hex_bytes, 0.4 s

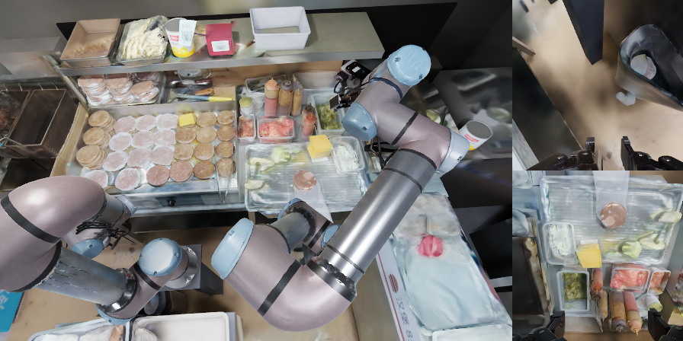R 283 605 569, -4 88 48, -100 1 -9, 88. L -621 1074 270, 5 100 1, -53 4 -85, 30. Camera 1025, -1 87 49, 100 2 0

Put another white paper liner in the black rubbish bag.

8008008008008008000007175435C37D47DB5D8A80
